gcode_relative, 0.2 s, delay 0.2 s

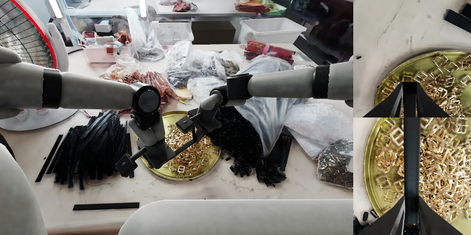R 439 -14 96, -17 20 -96, 79 62 0, 16. L 335 118 98, 0 0 -100, 79 62 0, 16. Base. Camera 63 63 590, 69 -1 -72, -1 -100 1

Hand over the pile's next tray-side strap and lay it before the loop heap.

T1 G91 G1 X1.1 Y-0.2 Z-0.1 A0.1 B-0.2 C-0.1 S5.8
T2 G91 G1 X0.3 Y0.3 Z-0.1 A0.0 B0.0 C0.0 S35.5
